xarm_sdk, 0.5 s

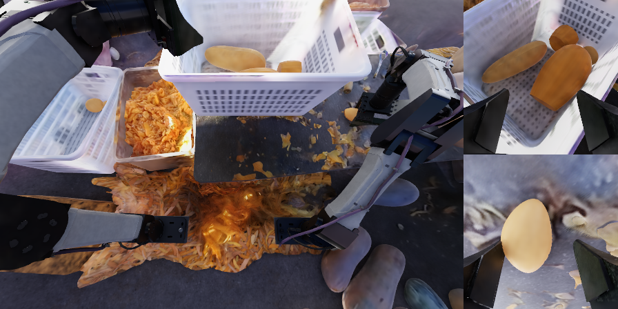R 436 -521 16, -9 -29 -95, -90 43 -5, 83. L 467 108 327, 61 -76 -22, -78 -63 2, 87. Camera 74 1 564, 32 0 -95, 1 -100 0
right.set_servo_cartesian([436.1, -521.3, 15.6, -177.2, -17.6, -116.1])
right.set_gripper_position(806)
left.set_servo_cartesian([466.9, 107.9, 327.0, 173.5, -77.3, -44.8])
left.set_gripper_position(846)

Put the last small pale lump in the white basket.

right.set_servo_cartesian([434.3, -521.6, 9.3, -178.6, -18.1, -115.5])
right.set_gripper_position(808)
left.set_servo_cartesian([466.8, 107.9, 327.0, 173.8, -77.4, -45.2])
left.set_gripper_position(850)
